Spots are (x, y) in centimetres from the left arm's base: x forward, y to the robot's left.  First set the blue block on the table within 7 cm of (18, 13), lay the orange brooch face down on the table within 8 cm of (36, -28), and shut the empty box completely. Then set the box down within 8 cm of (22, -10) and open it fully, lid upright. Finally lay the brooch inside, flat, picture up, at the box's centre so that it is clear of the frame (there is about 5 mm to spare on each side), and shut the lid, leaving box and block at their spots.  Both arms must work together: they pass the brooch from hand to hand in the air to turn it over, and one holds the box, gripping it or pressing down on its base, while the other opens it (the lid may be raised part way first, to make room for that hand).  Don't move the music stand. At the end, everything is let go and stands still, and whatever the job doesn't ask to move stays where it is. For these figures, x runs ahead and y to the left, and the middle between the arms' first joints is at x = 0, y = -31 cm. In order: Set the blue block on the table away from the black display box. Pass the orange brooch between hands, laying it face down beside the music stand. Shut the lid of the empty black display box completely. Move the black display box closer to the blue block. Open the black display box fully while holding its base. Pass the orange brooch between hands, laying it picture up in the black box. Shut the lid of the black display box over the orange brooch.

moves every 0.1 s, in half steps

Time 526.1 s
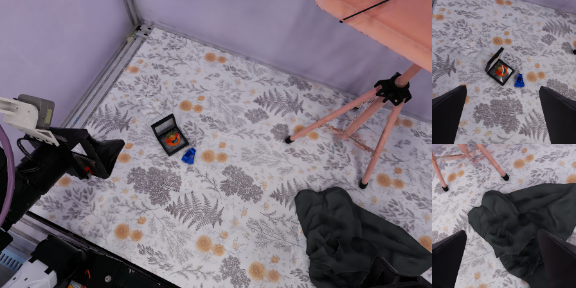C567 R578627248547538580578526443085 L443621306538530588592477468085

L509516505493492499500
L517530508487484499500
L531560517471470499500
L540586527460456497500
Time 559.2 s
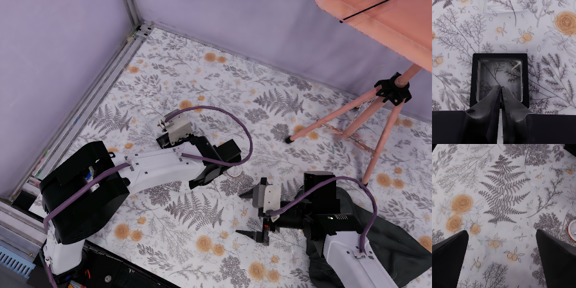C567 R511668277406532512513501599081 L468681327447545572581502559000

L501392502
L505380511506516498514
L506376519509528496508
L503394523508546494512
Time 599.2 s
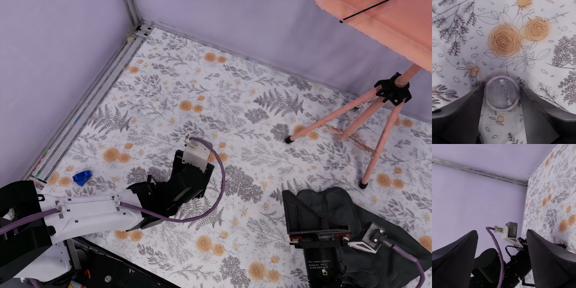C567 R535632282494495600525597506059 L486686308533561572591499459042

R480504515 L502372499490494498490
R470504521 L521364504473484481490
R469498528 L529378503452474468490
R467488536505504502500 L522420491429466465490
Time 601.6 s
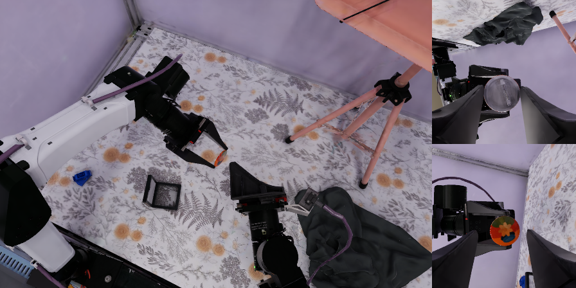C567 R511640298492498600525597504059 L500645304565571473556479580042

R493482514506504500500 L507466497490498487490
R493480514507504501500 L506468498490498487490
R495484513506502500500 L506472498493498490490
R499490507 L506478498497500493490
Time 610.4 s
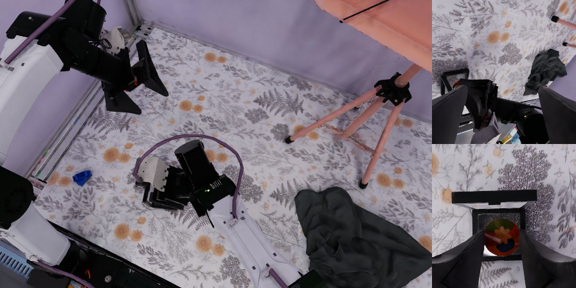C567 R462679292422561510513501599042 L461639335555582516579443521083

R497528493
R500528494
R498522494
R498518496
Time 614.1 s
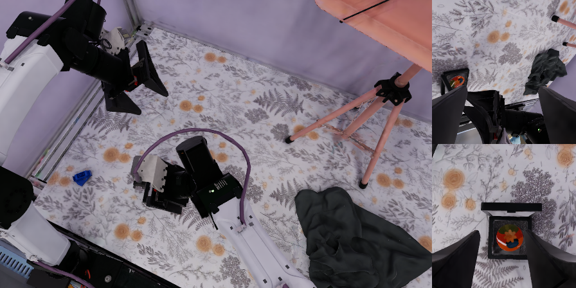C567 R461668288416555505508503600054 L461639335555582516579443521083

R507446512504506505500
R505452511506504504500
R500470506
R498494501
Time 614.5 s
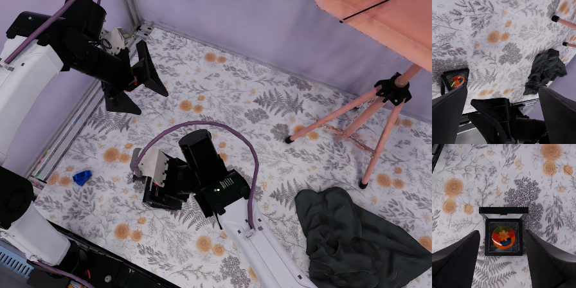C567 R462659290415552509510500600054 L461639335555582516579443521083

R499514498
R501520497
R501520497
R499518498
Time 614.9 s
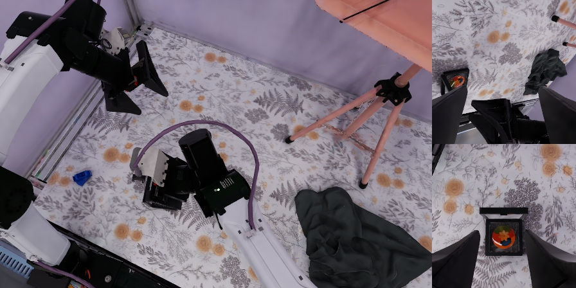C567 R462659290415552508510500599054 L461639335555582516579443521083

R499518498
R499518498
R500518500
R500516500
R503516501
R479516502499500503493
R457514505498500505493
R430512508498500512481
R405500512503500516485
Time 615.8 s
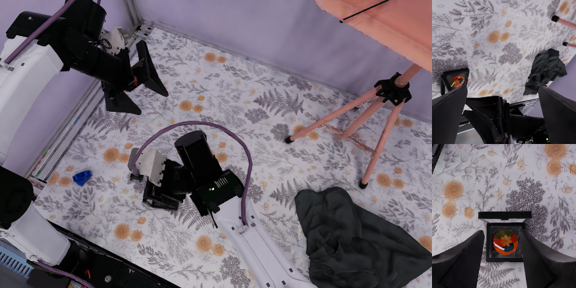C567 R458664290415552507510504599040 L461639335555582516579443521083

R400492516506500519480
R405490521510502519490
R434504524509504516492
R460520523509506511500
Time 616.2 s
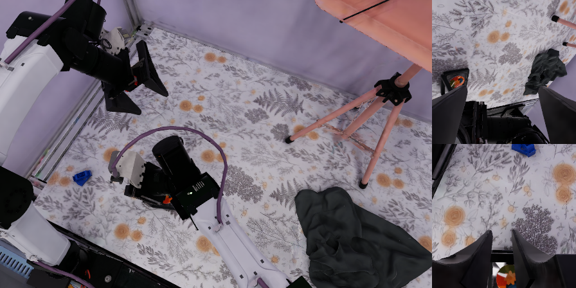C567 R447666290412547505509505600025 L461639335555582516579443521083

R490520522508506508500
R510520518509504507500
R530518509506504504500
R542514502
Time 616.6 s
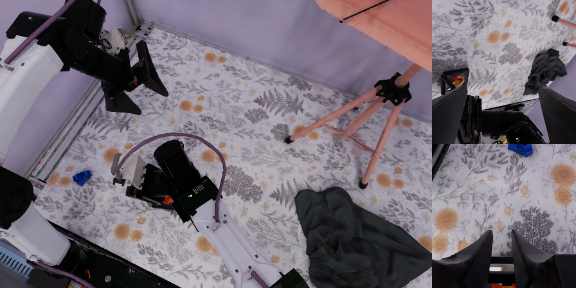C567 R446672291411545507510504599024 L461639335555582516579443521083

R561510500
R569490504508500503500
R565472505515498509500
R561460505518496512500
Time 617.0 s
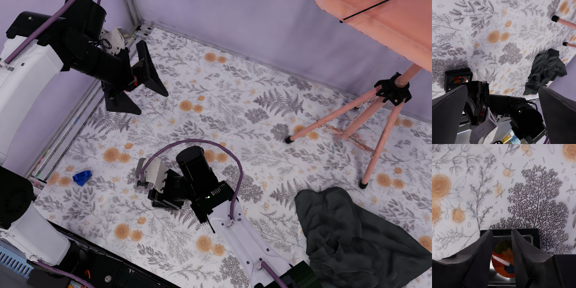C567 R458681290413548507513509599024 L461639335555582516579443521083

R555472501517494510500
R550484501517494510500
R543496499515494509500
R540506498511494506500
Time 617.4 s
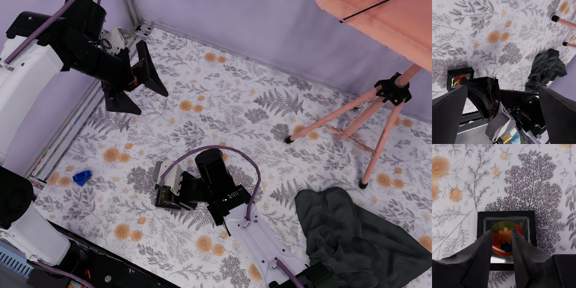C567 R464681290411544508511504599024 L461639335555582516579443521083

R530510498508496503500
R523514497
R517514495
R515514494
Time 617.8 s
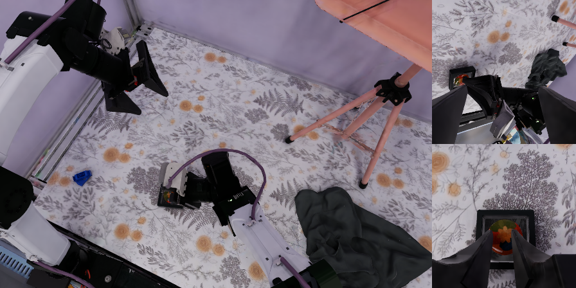C567 R466681290409542508509501600024 L461639335555582516579443521083

R515514494
R515514494
R515506494498502494500
R513500495498504494500
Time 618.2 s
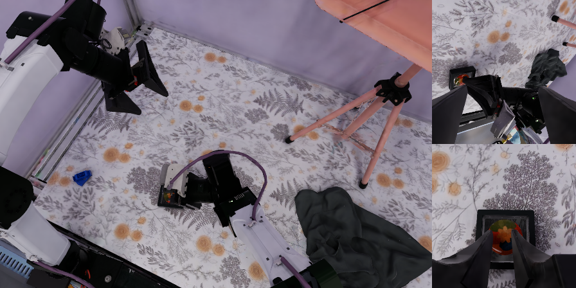C567 R466681290409541508509500600024 L461639335555582516579443521083

R513482495495504493500
R511464495495504493500
R514438496496504495507
R514412498498502496507
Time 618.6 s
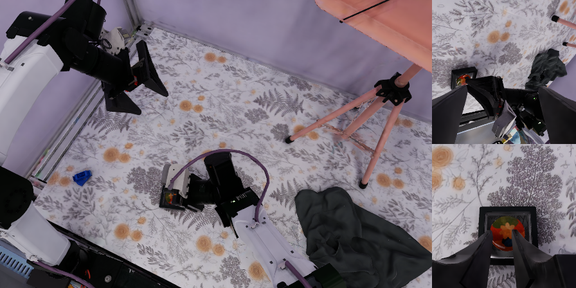C567 R469681288411545507510504599028 L461639335555582516579443521083

R533398501503502501540
R549386508508500503539
R547394513513498505540
R538410508512496508520
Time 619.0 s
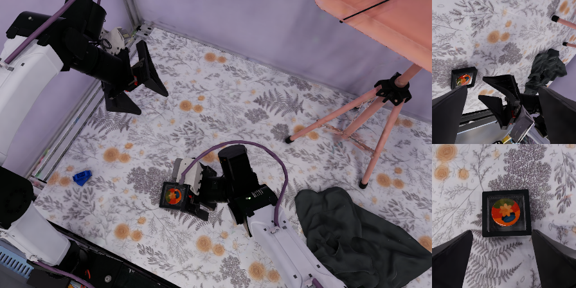C567 R476673289412547509514506599071 L461639335555582516579443521083

R513432501510492509513
R494444496508492509505
R485448495508492509500
R481446497509492511500
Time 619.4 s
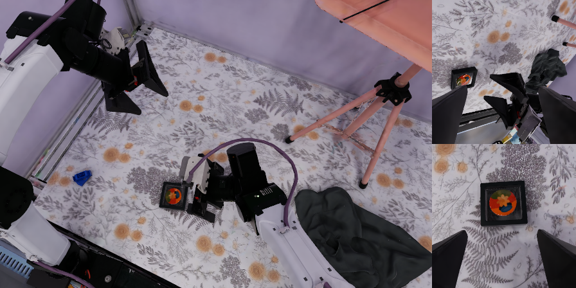C567 R481672289413548510514505599083 L461639335555582516579443521083

R480446500509492511500
R480446500509492511500
R483450501508492509500
R486458504508494508500
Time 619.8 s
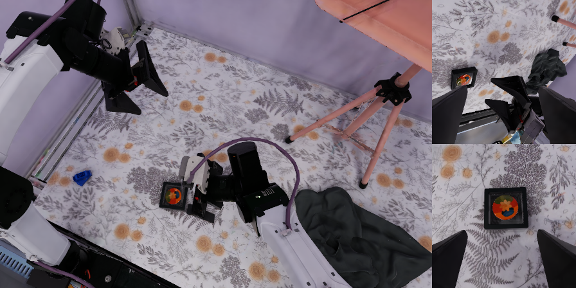C567 R480667288411545509512504599083 L461639335555582516579443521083

R489470505507496506500
R491486504
R496498502
R497502503
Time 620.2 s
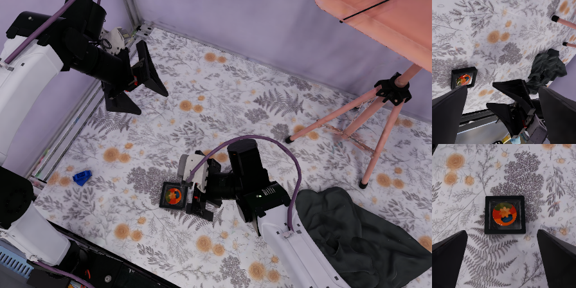C567 R479664289410543508511502599083 L461639335555582516579443521083

R497504503
R499504503
R499504503
R499506503
R502504504
R502506504
R502504504
R502504504
R501506502
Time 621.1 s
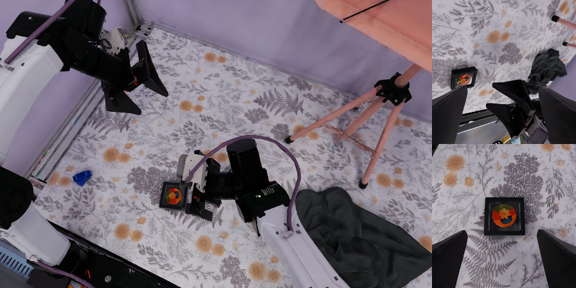C567 R478664289410543509510502599083 L461639335555582516579443521083

R501506502
R501506502
R501506502
R503506501
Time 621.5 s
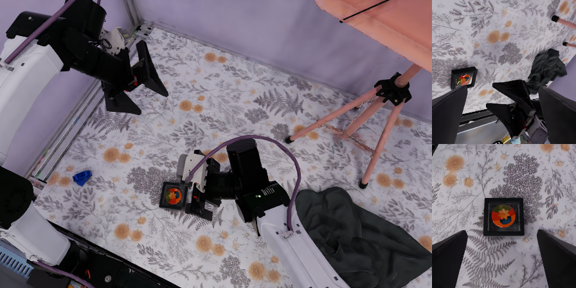C567 R478664289410543509510501599083 L461639335555582516579443521083

R503506501
R502506499
R503506501
R502506499
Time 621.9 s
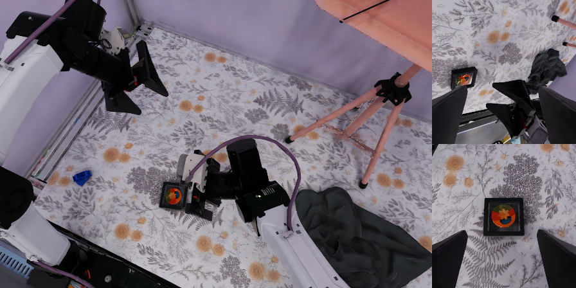C567 R478664289410543509510501599083 L461639335555582516579443521083

R503506501
R502506499
R502506499
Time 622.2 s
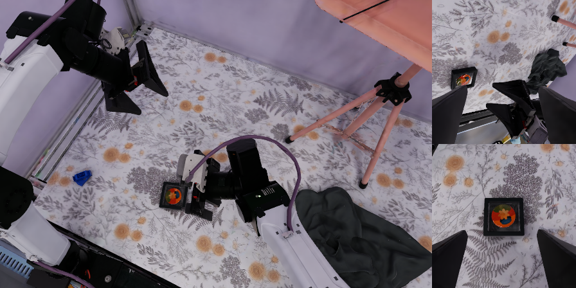C567 R478664289410543509510501599083 L461639335555582516579443521083

done
